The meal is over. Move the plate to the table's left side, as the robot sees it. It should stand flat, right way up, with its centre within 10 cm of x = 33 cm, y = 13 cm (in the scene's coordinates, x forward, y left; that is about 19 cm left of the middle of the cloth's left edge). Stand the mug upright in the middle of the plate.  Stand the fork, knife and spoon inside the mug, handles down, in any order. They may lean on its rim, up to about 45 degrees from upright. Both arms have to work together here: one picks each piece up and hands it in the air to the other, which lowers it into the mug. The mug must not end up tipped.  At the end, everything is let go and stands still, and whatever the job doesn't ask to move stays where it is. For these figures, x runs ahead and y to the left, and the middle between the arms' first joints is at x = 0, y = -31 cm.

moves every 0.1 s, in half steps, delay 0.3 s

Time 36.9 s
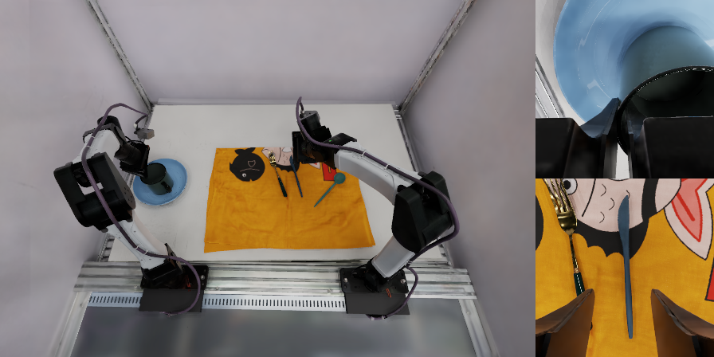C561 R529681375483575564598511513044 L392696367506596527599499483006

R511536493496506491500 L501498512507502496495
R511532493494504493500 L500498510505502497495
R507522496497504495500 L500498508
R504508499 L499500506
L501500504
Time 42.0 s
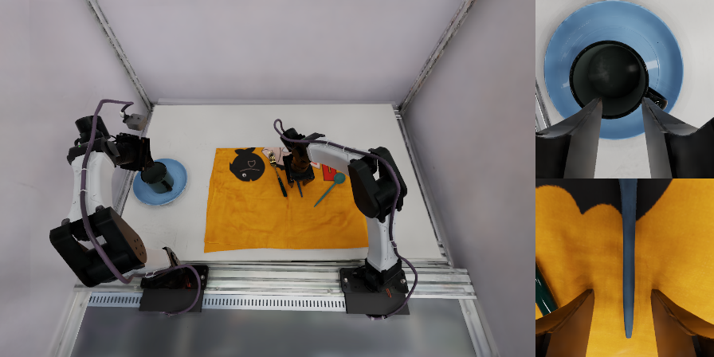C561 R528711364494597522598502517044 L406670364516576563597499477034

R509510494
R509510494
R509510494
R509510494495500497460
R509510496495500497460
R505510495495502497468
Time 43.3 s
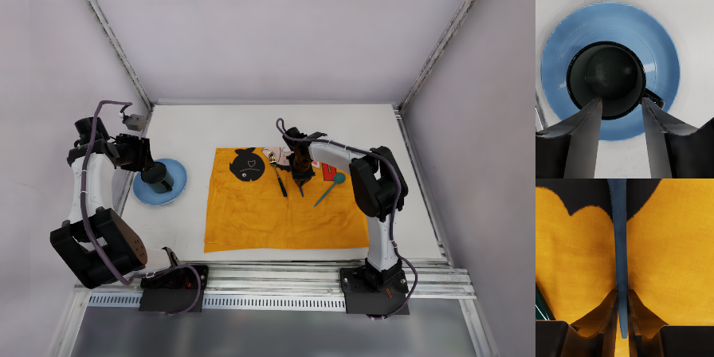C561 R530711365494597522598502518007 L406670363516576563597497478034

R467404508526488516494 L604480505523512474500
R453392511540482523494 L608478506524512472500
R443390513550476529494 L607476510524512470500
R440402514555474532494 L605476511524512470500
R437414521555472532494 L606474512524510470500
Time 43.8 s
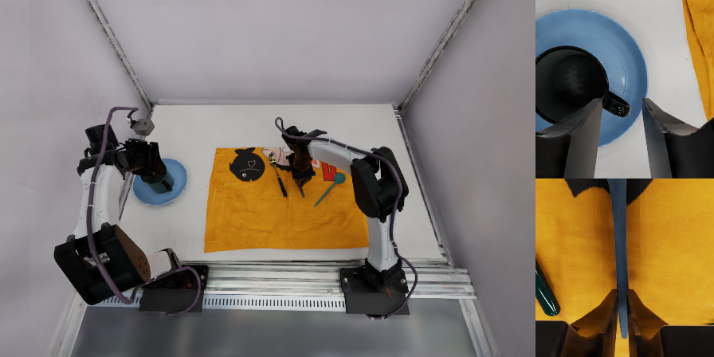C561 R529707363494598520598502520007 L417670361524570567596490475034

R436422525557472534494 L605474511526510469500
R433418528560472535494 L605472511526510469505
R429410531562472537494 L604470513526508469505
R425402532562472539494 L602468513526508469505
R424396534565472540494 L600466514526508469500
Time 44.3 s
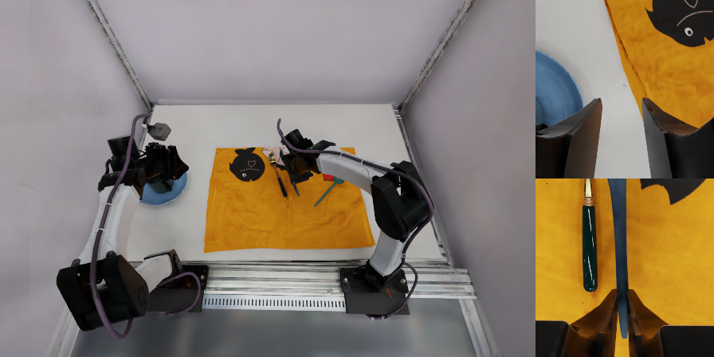C561 R522699360477589539593509535007 L436669360540556573592477467035

R425394532565472540494 L596466515528506471500
R427394529565472540494 L594464517528502471500
R426388527565472542494 L592462518528500471500
R424384526566472544494 L591460520530498470500
R425380523566472544494 L587456521530498470500
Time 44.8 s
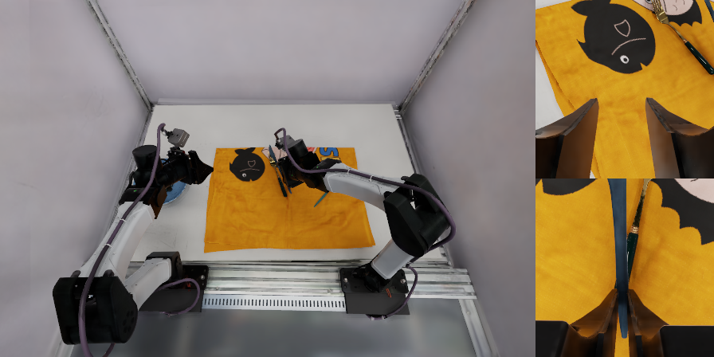C561 R514694360458573554585511551007 L456668358556539573583466456040

R425374523566472544494 L587456523530496468500
R424370520568470546494 L584460528528496469500
R426366517568470546494 L583462530528494469500
R442380514556478538494 L573460543525492474500
R456396512544484529494 L561458550524490478500
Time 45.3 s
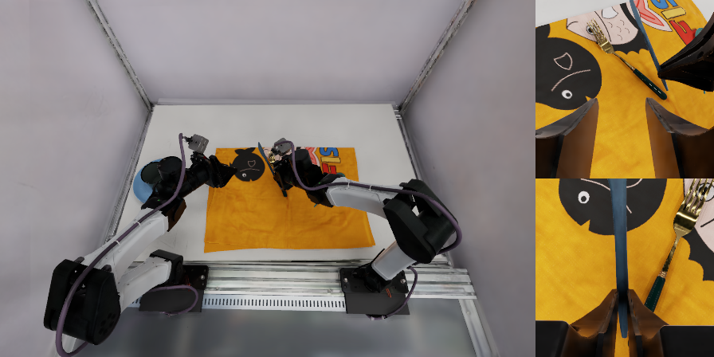C561 R505690361439551561575509566007 L475666357566521572573459445040

R470416511532492521494 L545456553521490483500
R479434507523494517494 L535450553520488487500
R484444504518496514494 L531442552518490490500
R486450503515496513494 L530444549518492490500
R488456503512496509494 L524456542513492493500
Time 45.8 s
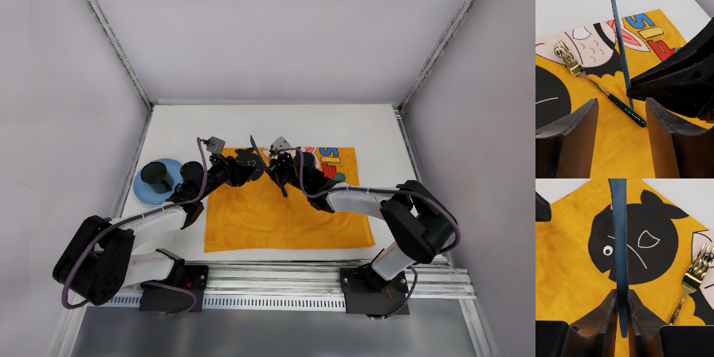C561 R499681362428530563567505574007 L488668360569512572568455442040

R492462502510498508494 L523468536511492493500
R494470501508498506494 L522470532509494494500
R498476500505500505494 L522468534509494494500
R500480500 L523468536509494494500
R500488500 L519468530509494496500
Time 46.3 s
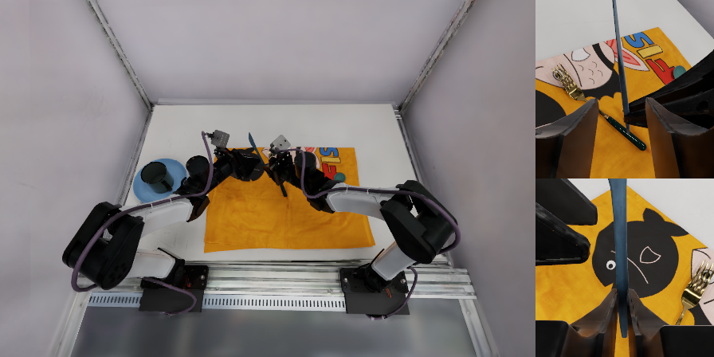C561 R497677363426524563565504576007 L491665365568507573568456441040

R500496500 L516470525509494496500
L511472520509494496500
R502506501 L510472518509494496500
R502504501 L510472518509494496500
R502506501 L510474518509494496500
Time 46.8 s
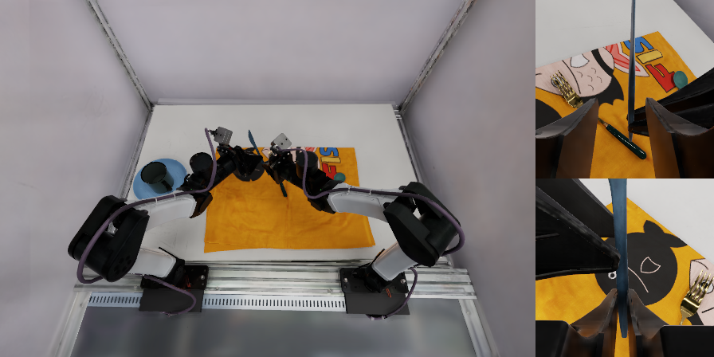C561 R497674363425520563565503576007 L493665367568507573567455441040

R502504501 L508476517507494496500
R502504501 L505482511505496497500
R500504502 L499492506
R500506502 L500498502
R500504502
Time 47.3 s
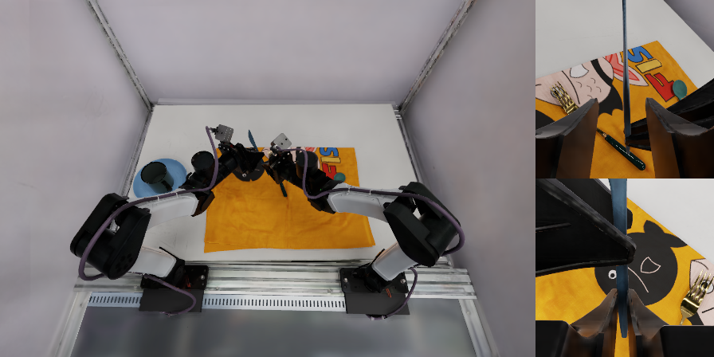C561 R497674363425520563565503576007 L494662369567504574568456441040

R500504500
R500504500
R500504500
hold
hold
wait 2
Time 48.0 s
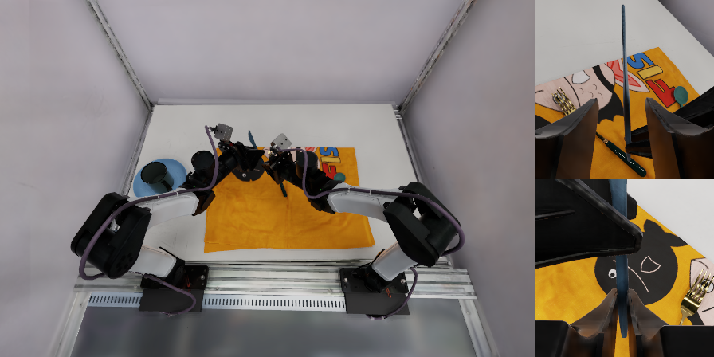C561 R497674363425521563565503576007 L494661370566502575568456441040

hold
L500502500498500500461
L500502500498500500461
L500502500498500500474
L497504503
L497504503
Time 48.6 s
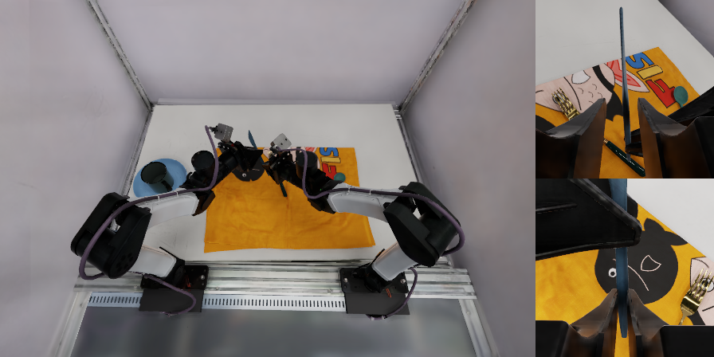C561 R497674363425521563565503576007 L494661370566502575568456441016

L496504501
R500500502500500500528 L496504501
R500498502500500500528 L496504501
R500498502500500500524 L497504503
R500498502
L499494502
L498494500
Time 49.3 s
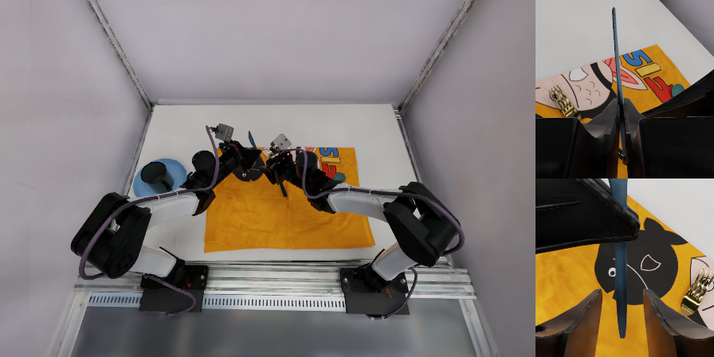C561 R497674363425521563565503576033 L494662370566503575568455442004

L498494500
R517494486 L482494500503498503497
R536490469 L467494499501496506497
R563492461494510499500 L439492496499494513497
R586496455489520498500 L416490493498490517497
R571504469489520498500 L434496489497494515497
R574524485481530496500 L436512482494496518497
R579544494472538494500 L435532478488498519497
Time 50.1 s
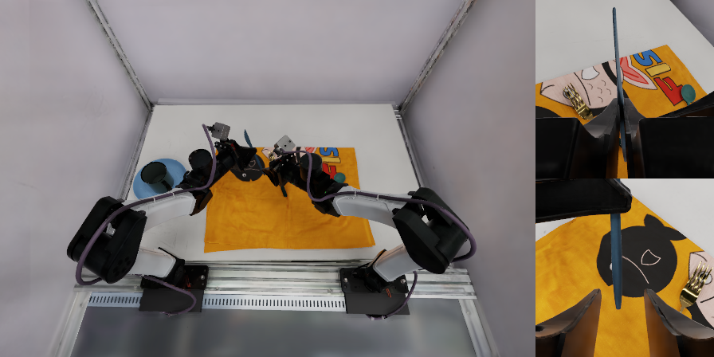C561 R501672359425521563565503576034 L489661371563505578572458445004

R569550494472534494500 L445536482486500518497
R579546496472540494500 L436528480488498517497
R583542497470544497500 L435530476486500520497
R573542495474538496500 L448530477488502517497
R579542496472542496506 L440522479490500517497
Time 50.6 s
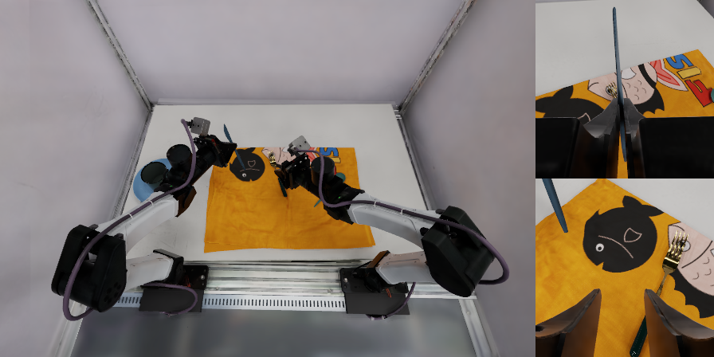C561 R510670357435526571575509565034 L475657372555509583580464451004

R585546495470544495506 L440518479490500517497
R572542493476538495500 L453518482491502514497
R579536496474542496500 L441508485493498516497
R581532496474546496500 L441502483493500516497
R569528496479538497500 L454498486495502513497
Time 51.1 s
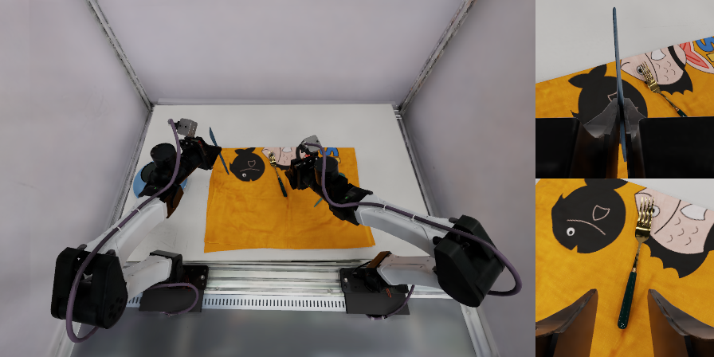C561 R521674358451537579587516547039 L462659370548519586586470458004

R574520499479542497500 L442496487495500513497
R576514501477544499500 L443500484495502515497
R564506502484538500500 L457504483494504512497
R572510500481542498500 L445500484495500513497
R577516495479544497500 L445498484493502516497
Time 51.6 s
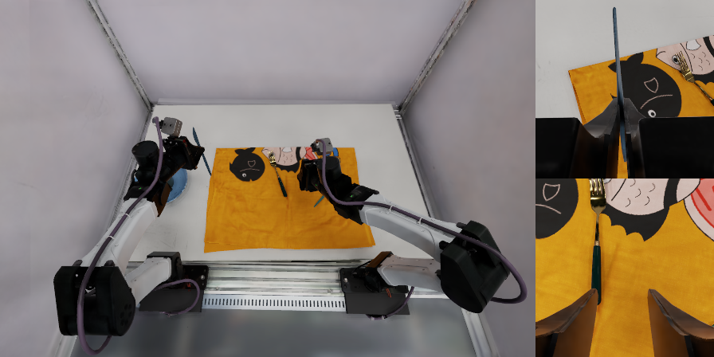C561 R531679357469550581595518526039 L449659370541525588590476465004

R565512495481538498500 L458496487494504512497
R573514495479542497506 L446496488495500513497
R576520493476544495506 L445502486493502514497
R566520493481538496505 L460506485494504510497
R568524492478540495500 L452504489494502512497
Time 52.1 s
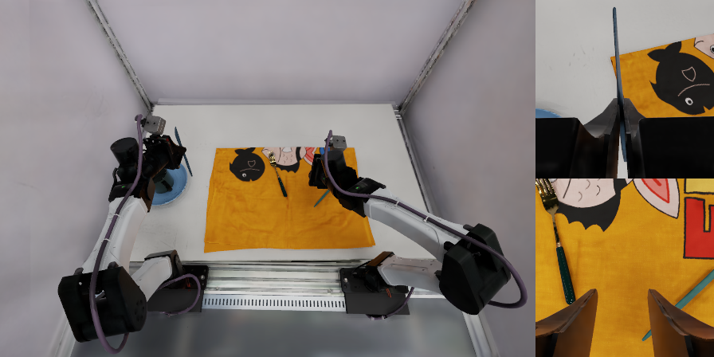C561 R541680358485559580598520503040 L436658369532531590595484471004

R565528489478536493500 L462510488494504510497
R566526491478536493500 L458510489492502510497
R554520492484530493500 L470508493493502506497
R547520489486526493500 L480508494495506503497
R543518490486524493500 L486508493495506503497
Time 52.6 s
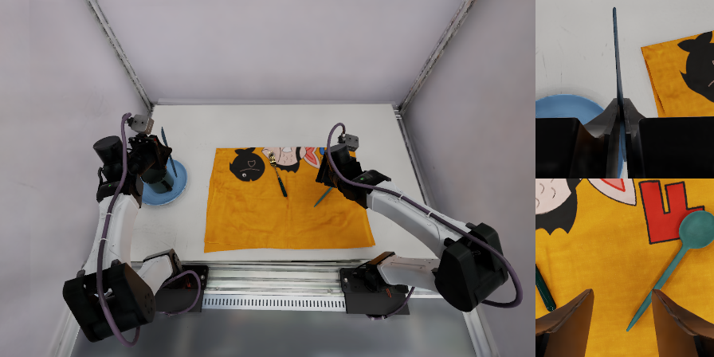C561 R550681359500567574596520482045 L424657368525535590597492476004

R543516492486522493500 L482508494494506501497
R542514494488522493500 L486506493496506501497
R539514493490520492500 L489504496496506501497
R537514491490518492500 L493506496496506501497
R537512491490518492500 L493504496496506501497
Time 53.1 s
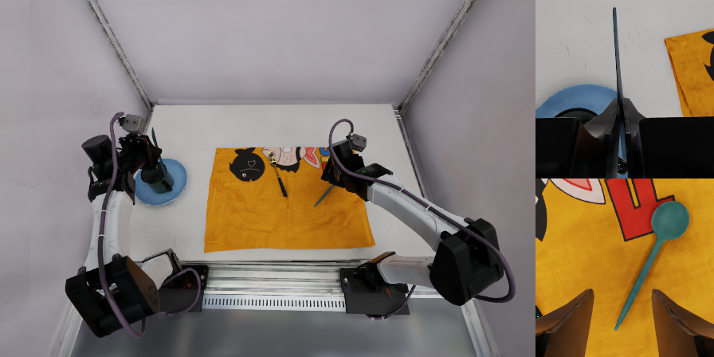C561 R556683359509572568594518469045 L418657368521538590598496479004

R537512491490518494500 L491504496
R531510493492516494500 L495506495498506499497
R527510492494512493500 L501506496497506497497
R521510493496510493500 L509506496497506495497
R519508494496508493500 L512506497497508495497
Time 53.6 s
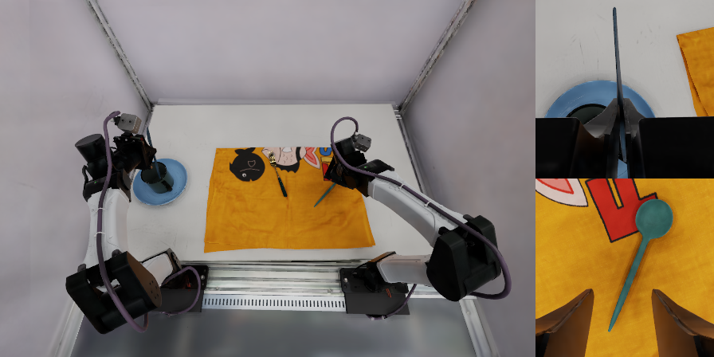C561 R559684359513575565591516462045 L414657367518539590598500481004

R519508494496508493500 L510504498499506494497
R519508494496508493500 L510504498499506494497
R518506496496506493500 L510504498499506496497
R514504497499504494500 L508504498
R508502498 L504504499
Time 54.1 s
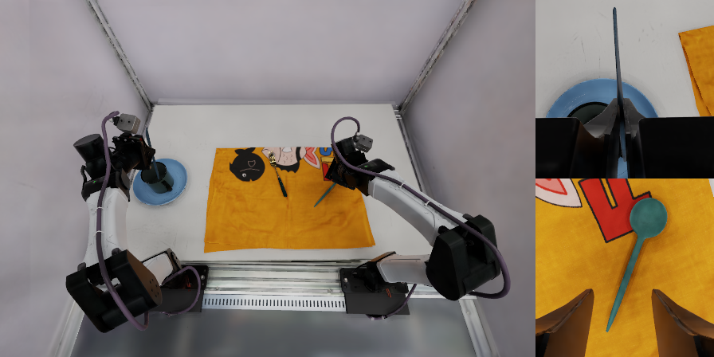C561 R560684358515576563591515460045 L413657367519540590598499480004

hold
hold
hold
hold
R495508495493504504500 L487500515
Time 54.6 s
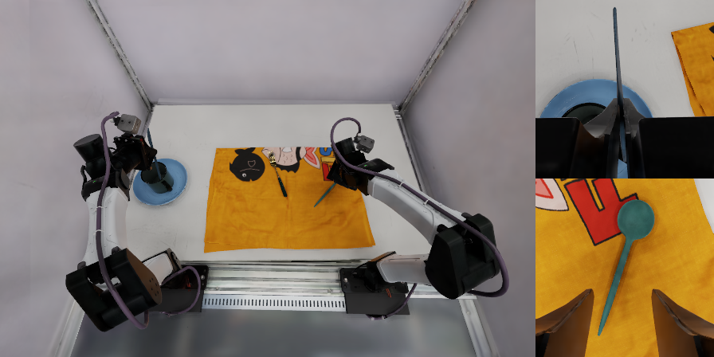C561 R562685358519576562590512458045 L415658367522540589597497478004

R490516494487508507500 L477498532
R483526490478514509500 L462496556
R479534488472516513500 L451490571
R478532485473514515500 L456484566507500503497
R472536478467516518500 L454484566509500504497
R469540474464520521500 L454488566510502506497
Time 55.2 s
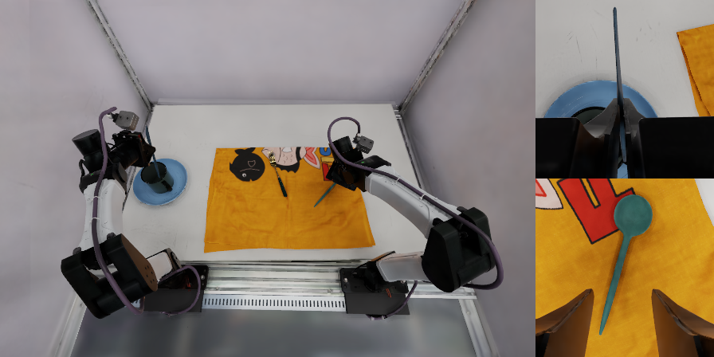C561 R562687358521579557588510453045 L411659372522542588597495478004

R465542475460522522500 L462516542510502506497
R467546471458522522500 L470544513507502504497
R472536469466518520500 L486546491507502504497
R474536469468518520495 L495562479505502503497
R475536471471516517495 L499566478505504503497
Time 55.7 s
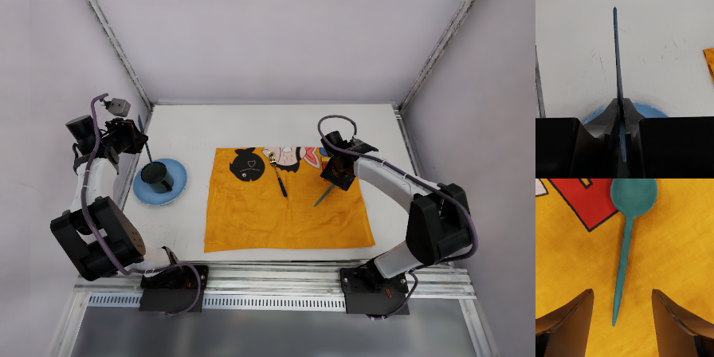C561 R558694358522589540581507442045 L402661383521542588598495479004

R474536475473514517500 L499568478505502503497
R478528476478510513500 L498548484505502503497
R483530479482506512500 L497538488507502504497
R486530483488504511500 L500532490507502504497
R489536486490502509500 L499536488505502503497
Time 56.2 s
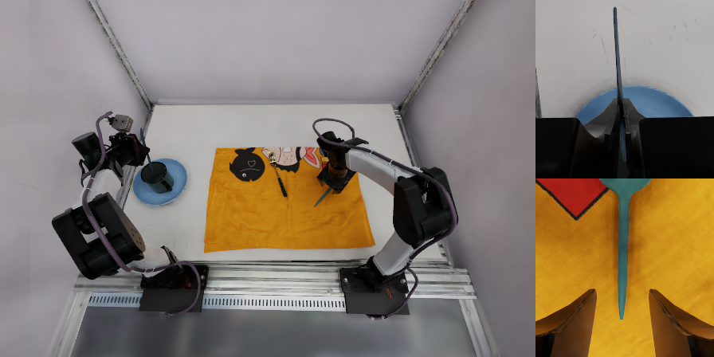C561 R556701355519595524574502433041 L400673378521542588598495479004

R489538486490502509500 L501538487
R490538484490502509500 L502534489
R491538479489502507500 L504530489
R493538477489502507500 L504530489
R493538477489500507500 L504530489
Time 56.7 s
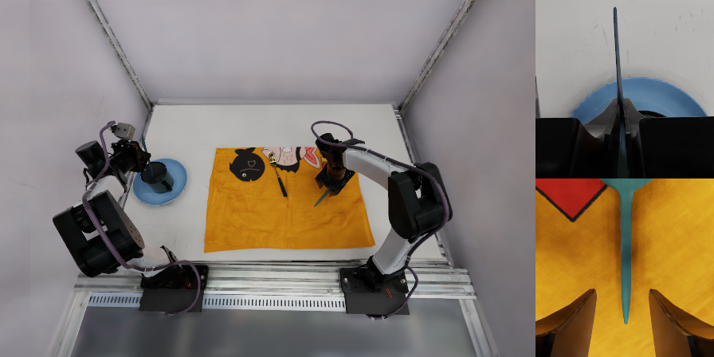C561 R555704355517596520572502431041 L399677377521540589598497479004

R493538477489500507500 L503532487
R493532477491500506500 L506526488
R495524479491500506500 L506522490
R495520479491500506500 L506516492
R495516479491500506500 L506514492
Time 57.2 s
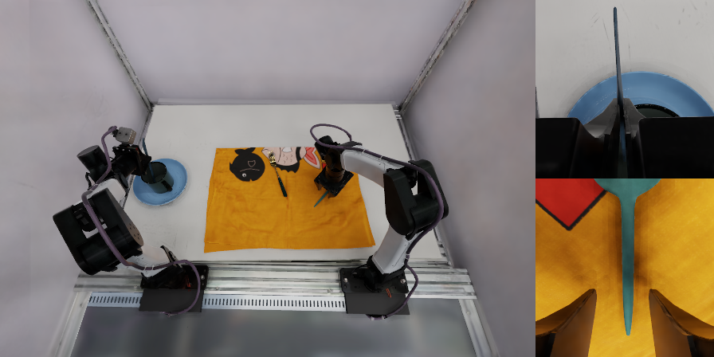C561 R554708356517597519572501430041 L399681376521540589598497479004

R495516477491500506500 L506516492
R495516477491500504500 L506518492
R497514478491500504500 L506516492
R497510486493500504500 L503508495
R498506490
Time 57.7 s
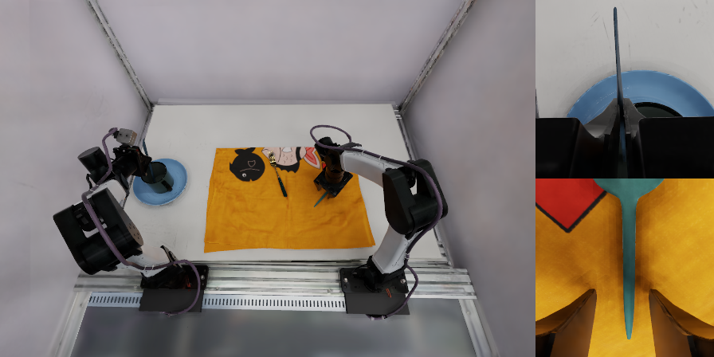C561 R554709355516597519572502430041 L399681375521539590598498478004

R501504494
R501502496
hold
hold
R502500500500500498460 L500498500500500500517
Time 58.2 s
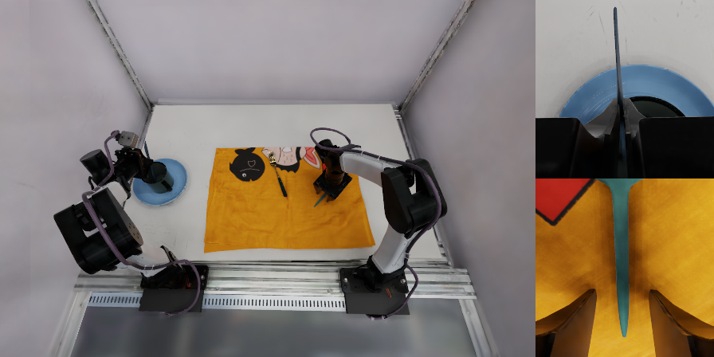C561 R553711353514598516572501430041 L400683375521540589597497478004

R502500500500500498460 L500500500500500500517
R502500500500500498474 L500500500500500500515
R502500501501500498494
R502500501501500498494
R502500501501500498494
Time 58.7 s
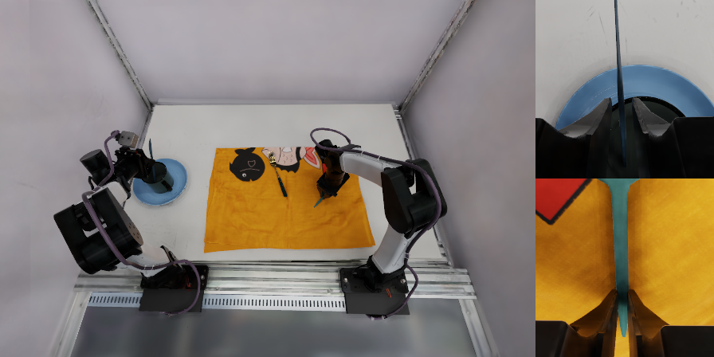C561 R553711353514598515572501430008 L400683375521540589597497478019

hold
R500474502 L497490488
R501448504 L494482475
R490426509508492500494 L494468454
R477406518517486502494 L498454439
R462408523530474503494 L520454438499506496500
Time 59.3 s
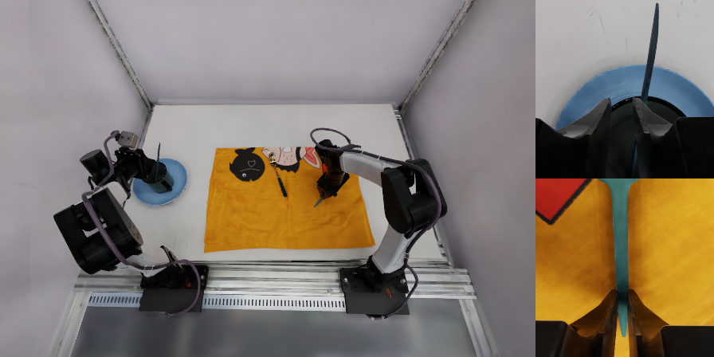C561 R554711352514598515572500430008 L399683374521540589598497478020

R452414523538466504494 L540466443498510490500
R444430525542458503494 L571484459496514482500
R444444525543456500494 L589498469495514479500
R447454529546456502494 L602498478497514476506
R446456531546454502494 L610494487496514474505
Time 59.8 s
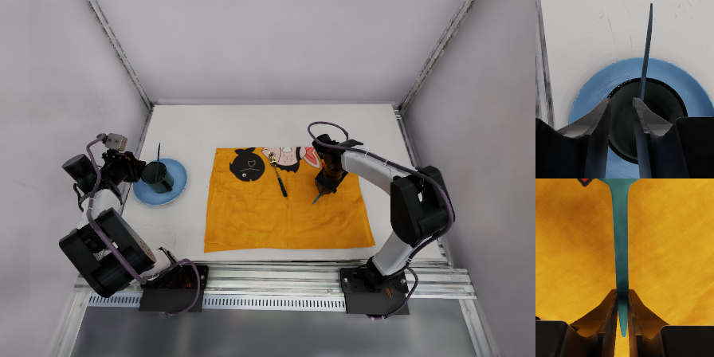C561 R549701353511597523578506437008 L398673366521536591598500478020

R443450536548454503494 L611488491498514474506
R438446541552454504494 L603484493500512475500
R435444540553454506494 L599484493500508475500
R435442540553454506494 L594482497501506477500
R434438542553454508494 L590480498501504479500
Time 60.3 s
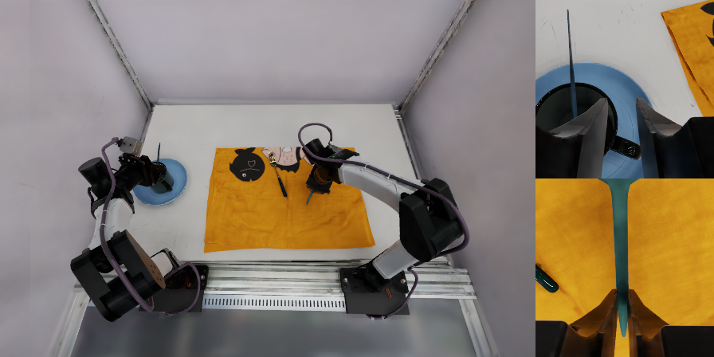C561 R540696353502591542591516461008 L415672362533534588594490468026

R432434542555454508494 L586480501501502479500
R429434541556452510494 L582482499501502479506
R427430539558452509494 L582480501503500479506
R425428540558452509494 L581480502503500479507
R421424539556452512494 L581476504503500479500
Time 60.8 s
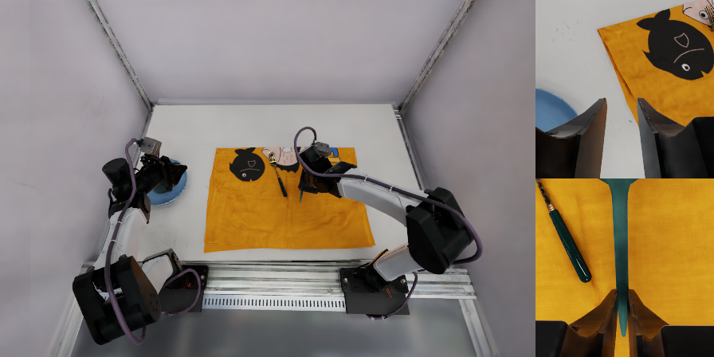C561 R530693355488580559597522490008 L435670361546528584588480458027

R416420538557450514494 L579474504505498478500
R416418536557450516494 L578472507505498478500
R413416531557448516494 L579474506505496478500
R412416529555446516494 L578470507505496478500
R410414527555446516494 L576472509505496478506
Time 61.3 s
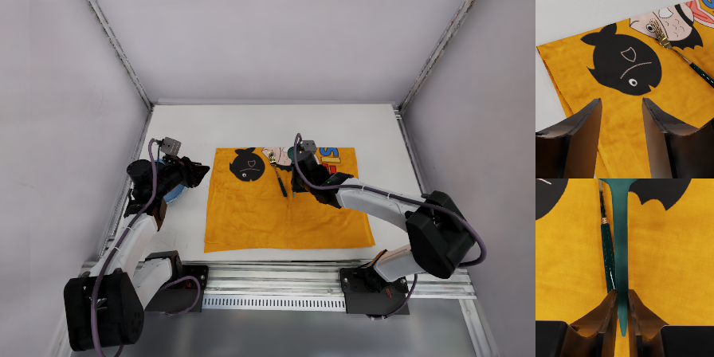C561 R521690357471566570596521519008 L453668359557522579581471450034

R411418525555446516494 L575476511505496478506
R410424521555444514494 L576478511505496478507
R411430514555444514494 L578476511505496476500
R411426513555444514494 L575472515507496478500
R412422512555444514494 L572470520507494478500
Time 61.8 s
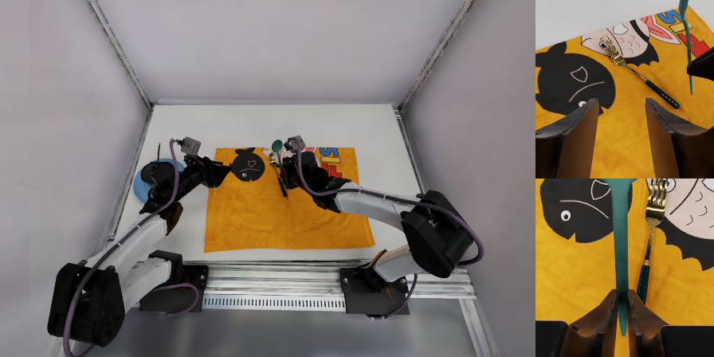C561 R511684361451548572586517548008 L471665358565514575574464443040

R428426508546456514494 L563466535508492480500
R446430506536468514494 L554460545508490482500
R461430507530480516494 L543448552510488483500
R469434507524484515494 L535442553513488485500
R473440506522488513494 L529446545513490487500
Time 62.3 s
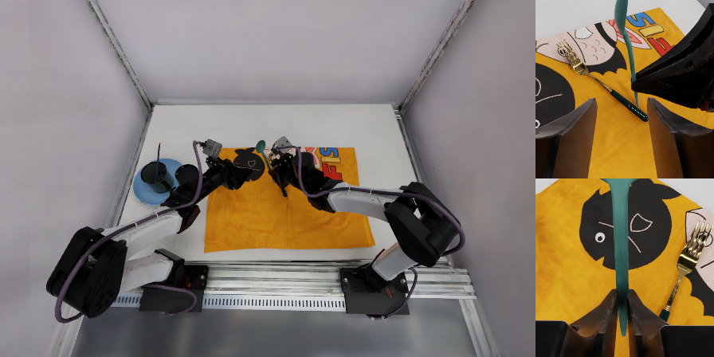C561 R502683362433536565571507570008 L486668358569511571568458440042

R475444506519488512494 L526454539510492489500
R477448505517492512494 L522460534508492490500
R483454506515494511494 L521462530508492490500
R487462507511498510494 L519464528508492490500
R491472506508498506494 L519466528506494492500
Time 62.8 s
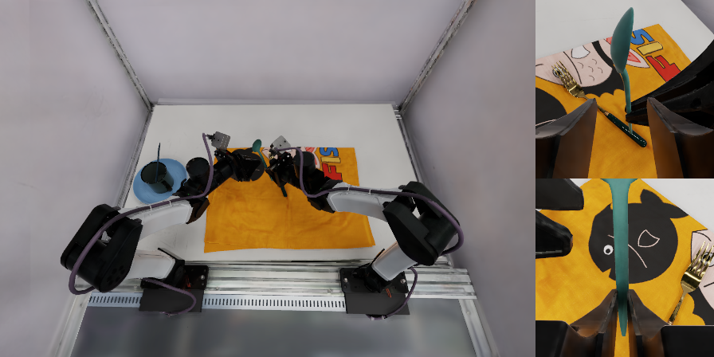C561 R499680362428530563567504574008 L491666364568508573568457441042

R495480503 L519464528506494492500
R499486502 L516462525506494492500
R500494500 L515466519506494492500
L511470514506494492500
L509470512504494493500
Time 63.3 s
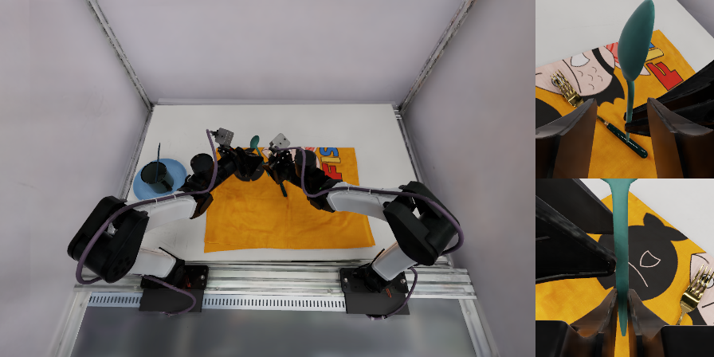C561 R497675363426524562565503576008 L493665367568507573568457441042

L509470512506494492500
L507470513506494492500
L507472513504494493500
L504480509503496495500
L501490506
